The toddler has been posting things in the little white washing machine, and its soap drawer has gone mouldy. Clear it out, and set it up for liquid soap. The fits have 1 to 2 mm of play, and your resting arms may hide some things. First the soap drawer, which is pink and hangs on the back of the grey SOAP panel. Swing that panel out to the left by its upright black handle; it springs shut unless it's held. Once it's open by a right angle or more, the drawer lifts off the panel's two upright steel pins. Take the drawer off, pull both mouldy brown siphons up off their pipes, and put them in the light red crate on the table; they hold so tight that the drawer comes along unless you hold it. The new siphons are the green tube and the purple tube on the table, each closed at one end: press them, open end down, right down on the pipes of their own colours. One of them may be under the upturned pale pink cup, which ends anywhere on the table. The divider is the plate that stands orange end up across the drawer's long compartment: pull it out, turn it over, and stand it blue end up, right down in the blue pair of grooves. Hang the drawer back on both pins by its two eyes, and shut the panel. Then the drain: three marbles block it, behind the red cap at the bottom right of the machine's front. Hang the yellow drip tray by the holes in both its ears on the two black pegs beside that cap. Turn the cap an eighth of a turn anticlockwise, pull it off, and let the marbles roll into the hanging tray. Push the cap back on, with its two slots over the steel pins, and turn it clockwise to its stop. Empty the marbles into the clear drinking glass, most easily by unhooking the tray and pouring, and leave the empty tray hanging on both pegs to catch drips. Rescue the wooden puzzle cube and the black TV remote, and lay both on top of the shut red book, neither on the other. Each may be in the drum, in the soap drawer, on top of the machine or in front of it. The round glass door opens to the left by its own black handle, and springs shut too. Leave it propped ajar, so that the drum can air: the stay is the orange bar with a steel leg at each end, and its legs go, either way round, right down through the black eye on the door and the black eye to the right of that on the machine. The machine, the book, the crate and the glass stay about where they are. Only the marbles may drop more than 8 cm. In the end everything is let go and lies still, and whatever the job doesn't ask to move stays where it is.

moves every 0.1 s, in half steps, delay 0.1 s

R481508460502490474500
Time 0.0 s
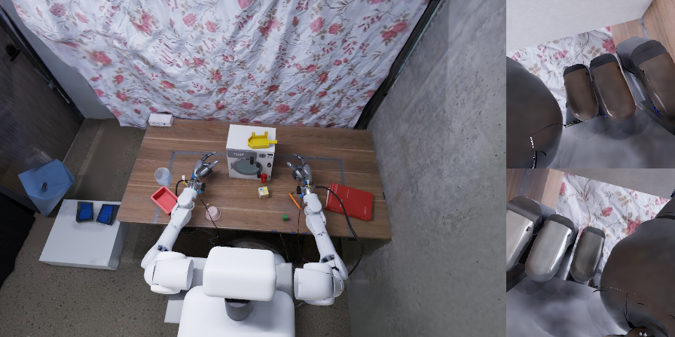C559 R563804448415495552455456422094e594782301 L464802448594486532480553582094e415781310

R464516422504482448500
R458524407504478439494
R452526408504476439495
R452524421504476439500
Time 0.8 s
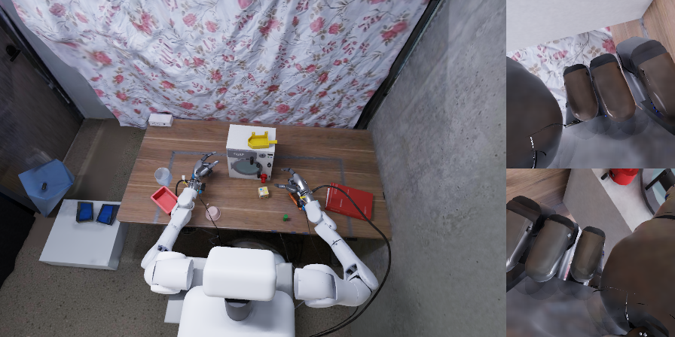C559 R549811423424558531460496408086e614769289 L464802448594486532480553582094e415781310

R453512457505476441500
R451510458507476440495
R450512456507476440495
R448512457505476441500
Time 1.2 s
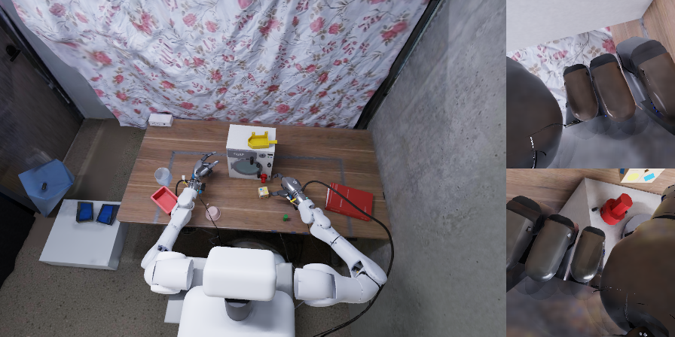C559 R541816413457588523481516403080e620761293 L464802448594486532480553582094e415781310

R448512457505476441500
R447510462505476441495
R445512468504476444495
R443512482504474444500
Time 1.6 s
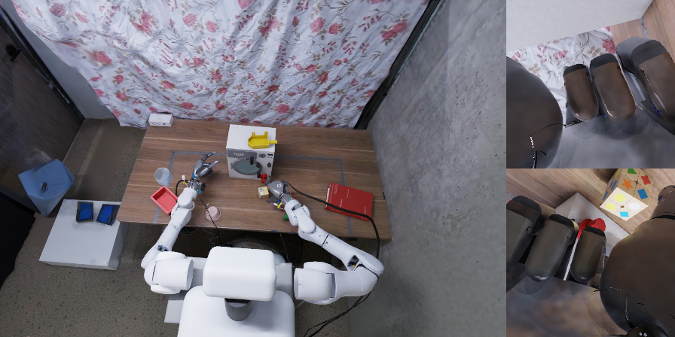C559 R533820406498597522506523403074e618761300 L464802448594486532480553582094e415781310

R444514493505474441500
R446514505505476441500
R449518511505476441500
R469510509503484467500
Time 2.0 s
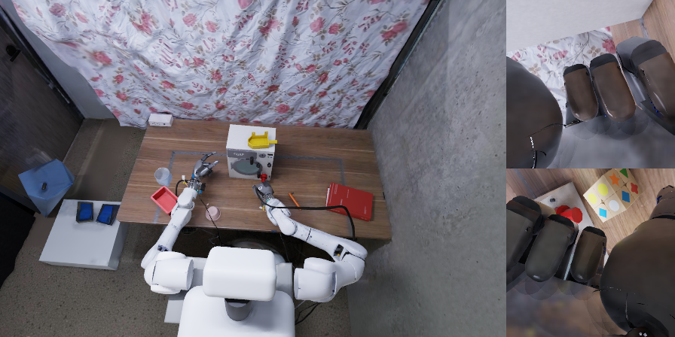C559 R524824405535589529532517407073e609766313 L464802448594486532480553582094e415781310

R485502506501494493500
R502500504
hold
hold
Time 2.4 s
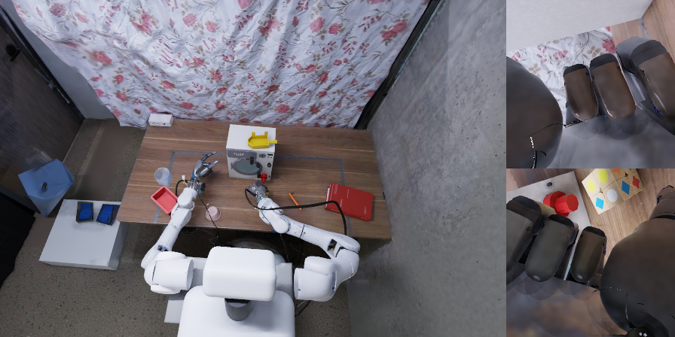C559 R521824405542586531537515408073e604767319 L464802448594486532480553582094e415781310

R515512528502508499500
R530524557500514500500
R535534554500512500500
R534536543502508499500
R524536524
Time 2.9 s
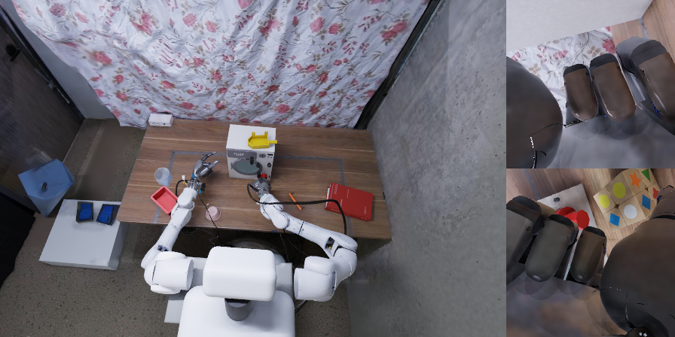C559 R527830414544585529531516406073e602768320 L464802448594486532480553582094e415781310

R517534511
R509518504
R503508501
R498500501500500500464
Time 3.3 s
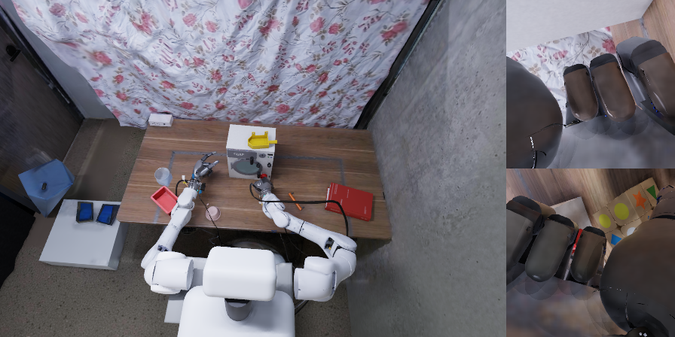C559 R530835416544585528530515406073e601768320 L464802448594486532480553582094e415781310

R500500500500500500464
R497500499500500500490
R497500499500500500493
R498500501500500500493
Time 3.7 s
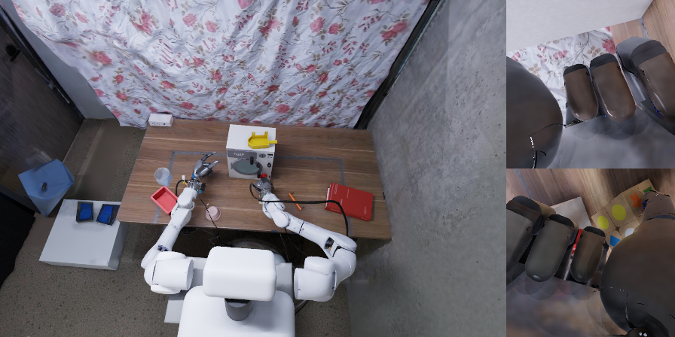C559 R530835416544585528530515406047e602768320 L464802448594486532480553582094e415781310

R500500500500500500493
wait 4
R511474490
R521448480
R547440478501502502490
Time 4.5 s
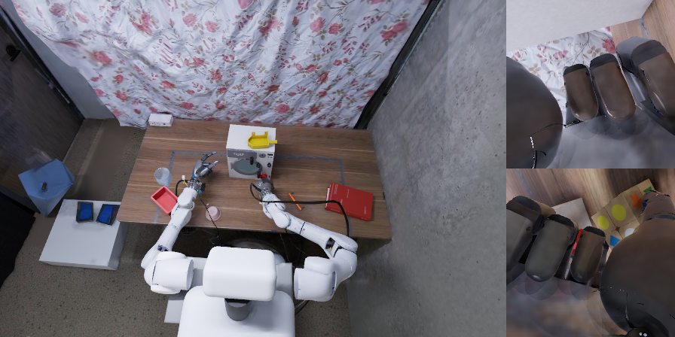C559 R531832415545585528530515406047e604767318 L464802448594486532480553582094e415781310

R568442478
R595460482500514500490
R604472488502524499490
R609486488500530500490
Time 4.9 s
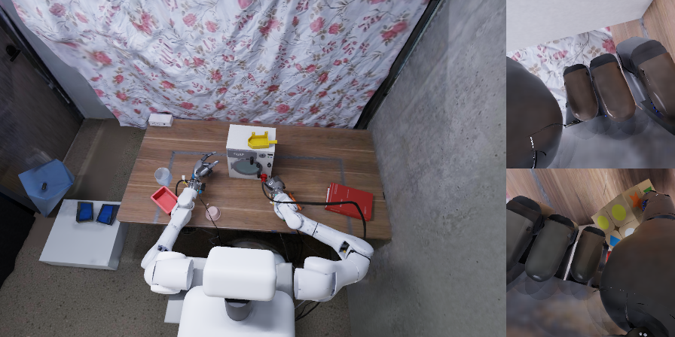C559 R546822411546585525524515404047e614760313 L464802448594486532480553582094e415781310

R614492490500532500490
R617492491500532500490
R617492491500534500490
R616490494500534500490
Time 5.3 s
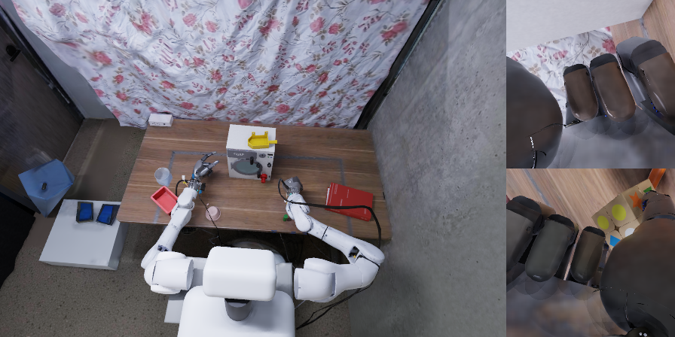C559 R570821409551585514501515401047e620755306 L464802448594486532480553582094e415781310

R616490494500532500490
R619490494500534500490
R622492495500534500490
R621490493501534497490
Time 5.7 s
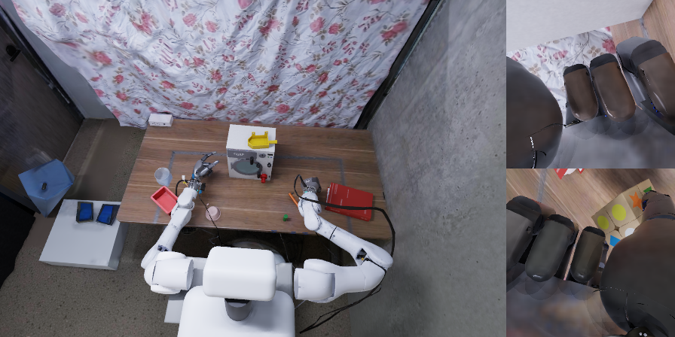C559 R593819408552586501478514404047e624750303 L464802448594486532480553582094e415781310

R622488495501534497490
R622490495500534500490
R624490496502534499490
R623486497502534499490 L516488462504494507487
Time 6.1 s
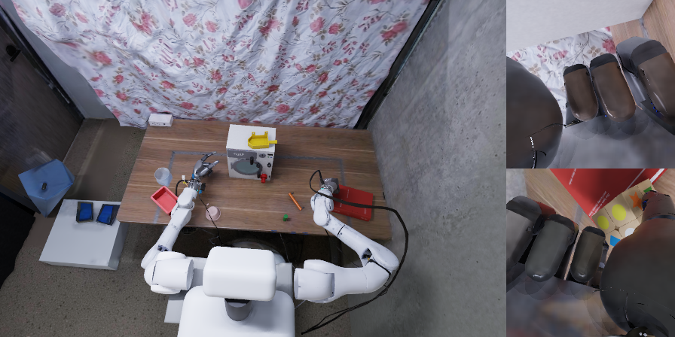C559 R616818406551586488456514411047e626746301 L464802448594486532480553582094e415781308

R622488495501534497490 L533474424507486514487
R623486497501534497490e498506501 L550470406510484520484
R623488497502536499490e496510505 L557470410509484522488
R622490495502536499490 L568460422510482524485
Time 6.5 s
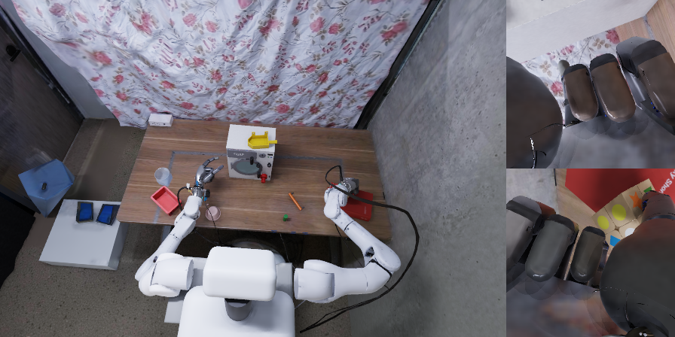C559 R638816405548585478439515422047e627745301 L469798437591493541467546582074e412782298

R620492492500534500490 L575454432514478527490
R598500498503528501490 L582448437514476527485
R580510501502522499490 L586448439514476527489
R541534501500512500490 L587446450516476526487
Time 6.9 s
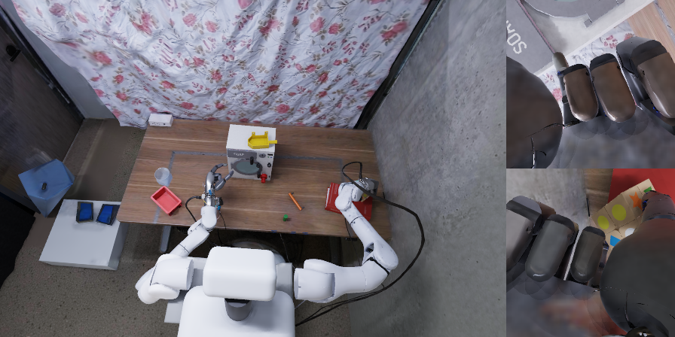C559 R662816404541585467422515440047e625747304 L483788423581508558442527577048e416784288

R516550501 L587446459514476527490e594532480
R499548498 L589446494514476527500e617534504
R498538496 L583446525515474524500
R501518497 L550468523507486514500
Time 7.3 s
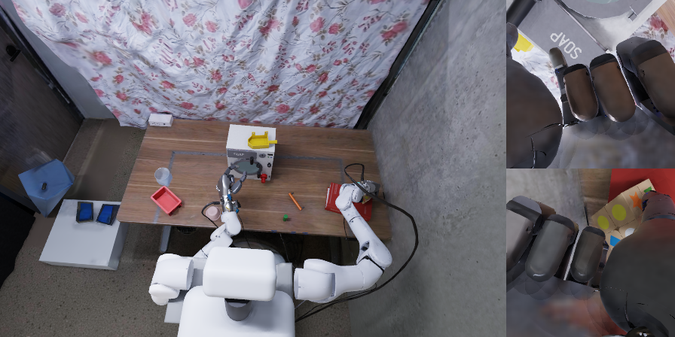C559 R665823404540585466419515443047e623751306 L498779417568516572427507567035e431790286

R502506499 L523484509e525502509
hold
hold
hold
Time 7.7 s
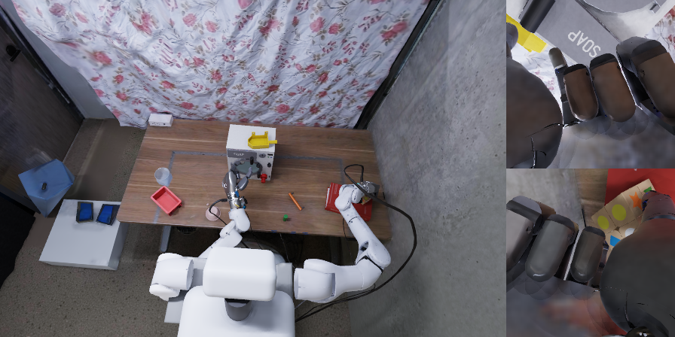C559 R666825404540585466419515443047e622752306 L504774420562518577422500563035e440791290

hold
hold
R500500500500500500514 L512508519
R500500500500500500510 L523514540
R500500500500500500521 L526512545
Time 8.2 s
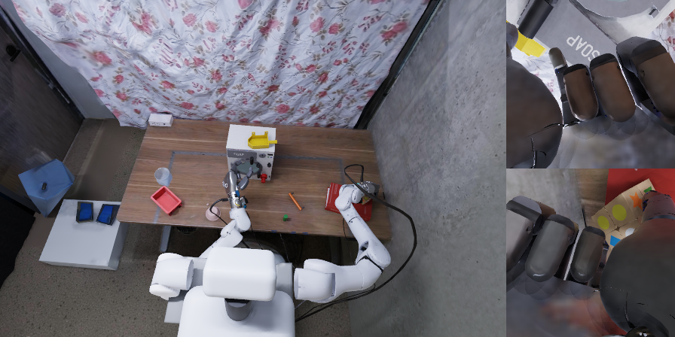C559 R666825404540585466419515443049e622751306 L505776423562518576422501563035e442791291

R500500500500500500518 L524506542e558498512
R494470505500500500508 L522506534e564498501
R487438509 L515512528
R465418516505496504500 L507510519500498500490
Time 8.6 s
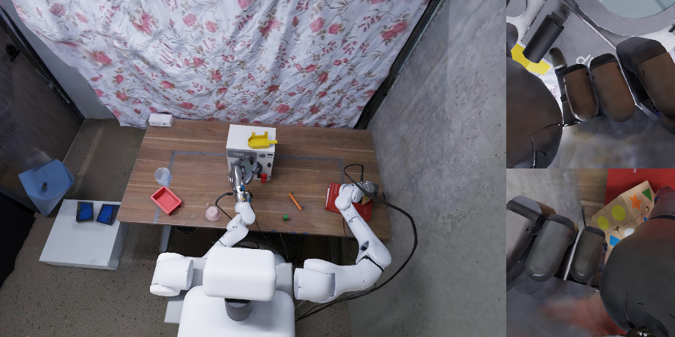C559 R665824403540585465419514443067e623751306 L510777430562517576423500563035e451791295

R444418513509494509500 L506498511503498501490
R413436507513490516500 L501496506500498500486e531498486
R393454502513488520500 L503498505500500500490e535498480
R385466497511486521495 L495504491499504498500
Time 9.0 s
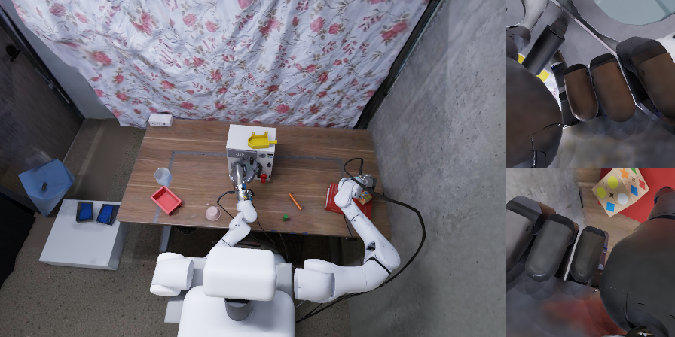C559 R654809406535589471420512441067e626744304 L512778432562518577422499563017e455790296

R384466498512486523495 L492508480498508501500
R386462498514486522500 L484502465500514500500
R387462500516486521500 L475502457500516500500
R386464498514486522495e496524479 L463502454500516500500e444502446
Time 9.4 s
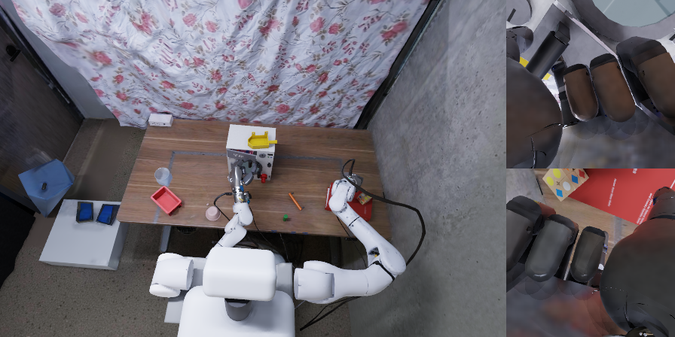C559 R628802406520597483425504433065e628741299 L511778428568518572427500569013e451791290

R385464497514486522495e492534484 L460502453500518500500e441498447
R385466497514488522500 L453502457500518500500
R385466497512488523500 L449502459501518502500
R384466498513486525496 L446500465501518502500
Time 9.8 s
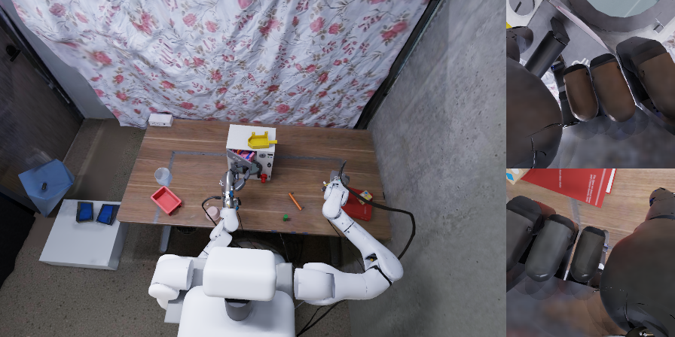C559 R605795406506600494432500427060e627746296 L503778419577517562437500578013e438790280

R384464498515486524500 L443500469500518500500
R384464498514488522500 L441500477500518500500
R384466498514488522500 L438500481501518502500
R382464498515486524495e468552512 L437500488499518503500
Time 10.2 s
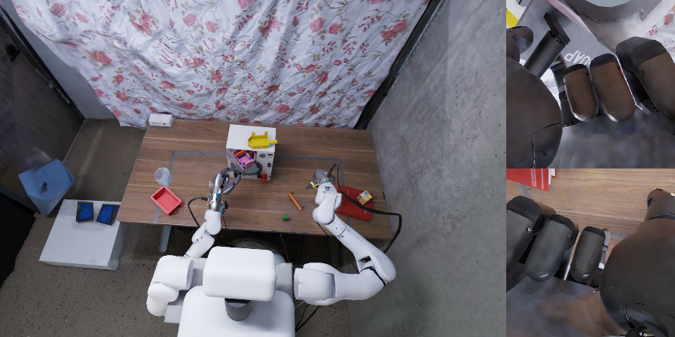C559 R582789405490599503439496421056e624753297 L493778413585517550449501586013e424787276

R382464498513486525495e462556513 L435500491499520503500
R381466497512486523500 L434500498501518502500
R381466497512486523500 L433502506501518502500
R381464497515486524496 L438502512501518502500
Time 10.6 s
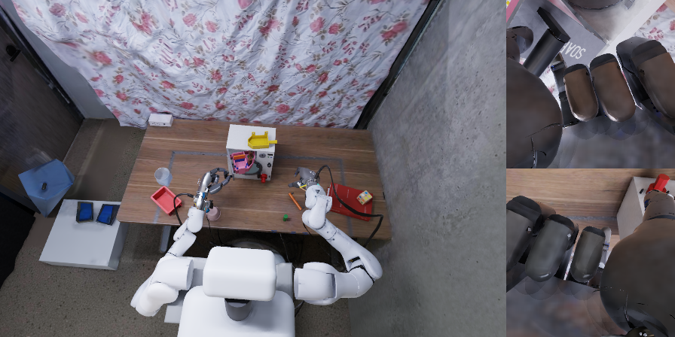C559 R559782405473596510447494415050e616763300 L481778411591517537462501593013e412782276

R384464498515486524500 L440502515501518502500
R383466496512486523500 L448500518501514502500
R383466496512486523500e424560510 L456500519501510502500
R381466497512486523495e416562503 L477500512501506502500
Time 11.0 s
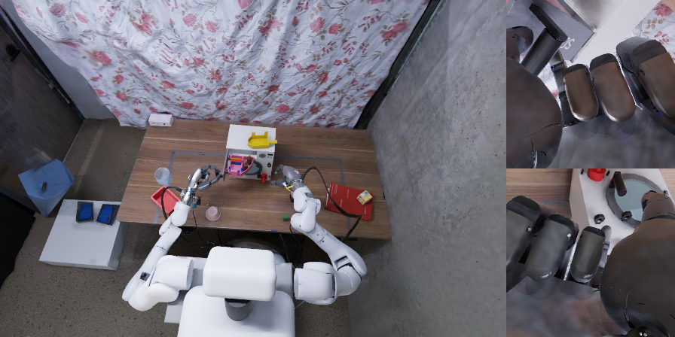C559 R538776405458590515455494411046e608772304 L471778413595517527473501596013e405778281

R379472493510486524495 L490500507
R382474494512486523500
R385472495512486523500
R384476493510486524496
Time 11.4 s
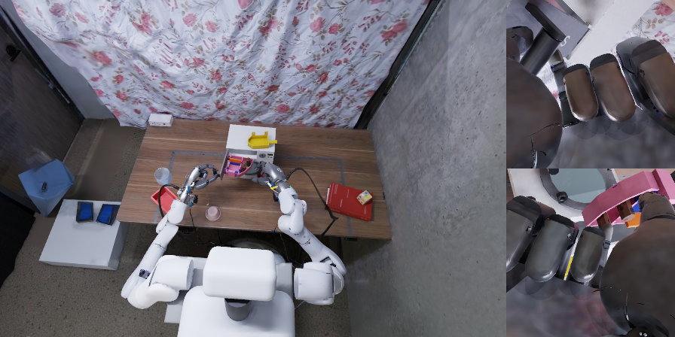C559 R512767405441578520465498406040e590783304 L468779414595518524475500597013e404777284

R385474495510486524495
R432488495505492513500
R479502495
hold
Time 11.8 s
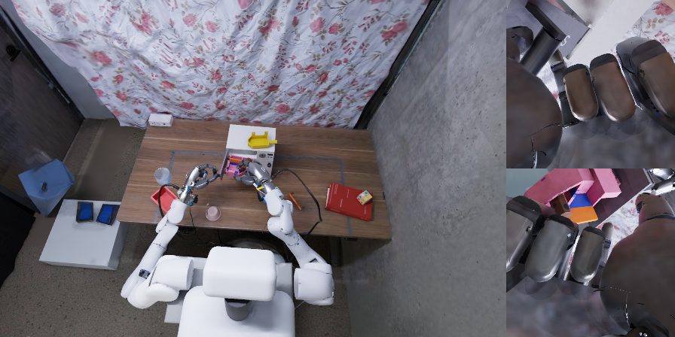C559 R494763404430569520473500404035e578788303 L468778414595518524475500597013e404777284

hold
hold
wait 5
R496524522
R493548542500498500500
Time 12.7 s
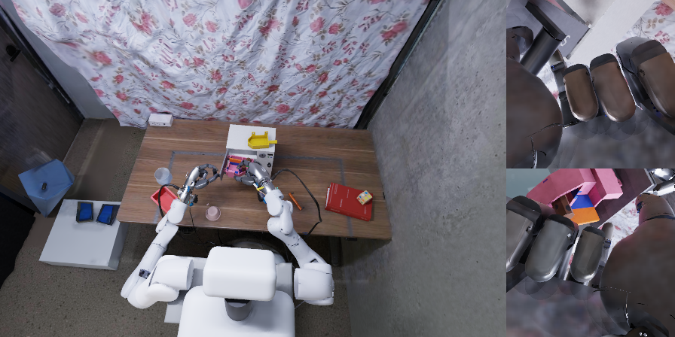C559 R494764405430569520473500404035e578788302 L468778414595518524475500597013e404777284

R487558540
R485550532
R477536517
R477530508
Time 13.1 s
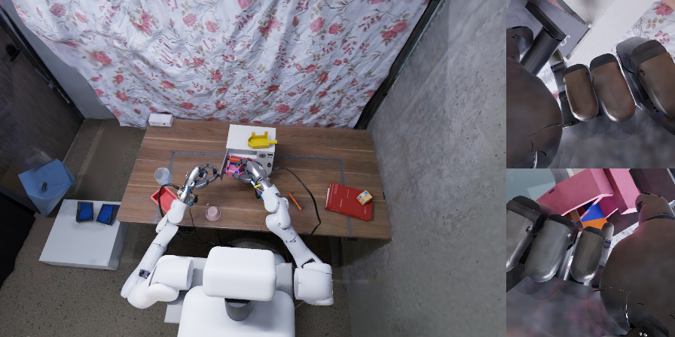C559 R491773412431569520473500404035e576789301 L468778414595518524475500597013e404777284

R485516501
R493506499
R497500499500498500467
R497500499500498500467
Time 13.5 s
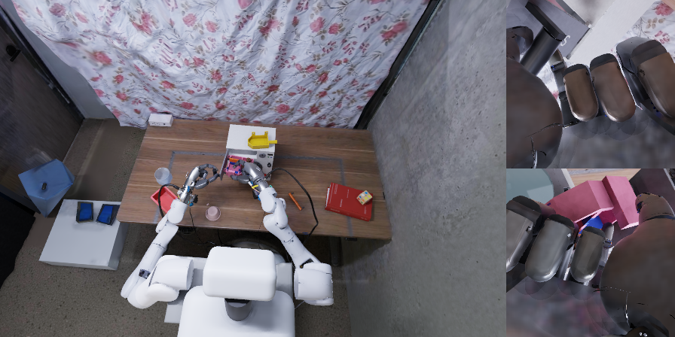C559 R489776412430569519473500404022e574789301 L468778414595518524476500597013e404777284

R501500502499500498495
R501500502499500498495
R501500502500500500495
hold
